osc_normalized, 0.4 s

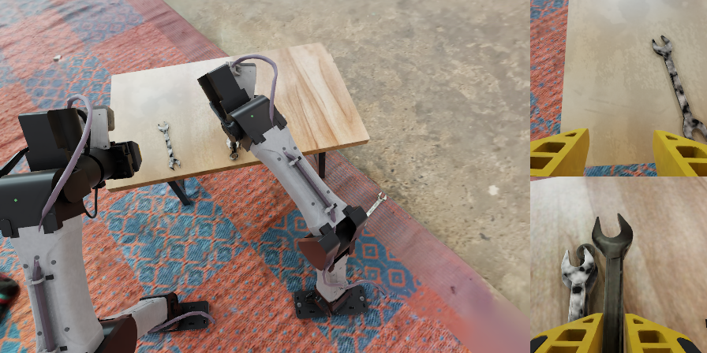R 437 -32 344, 78 -7 -62, -11 -99 -2, 12. L 299 232 384, 70 3 -71, 4 -100 -1, 40. Camera -39 -49 876, 46 -2 -89, -9 -100 -2

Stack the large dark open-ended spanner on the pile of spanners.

[-0.079, 0.145, -0.026, -0.008, 0.026, 0.107, 1.00, 0.000, 0.000, 0.000, 0.000, 0.000, 0.000, 0.14]
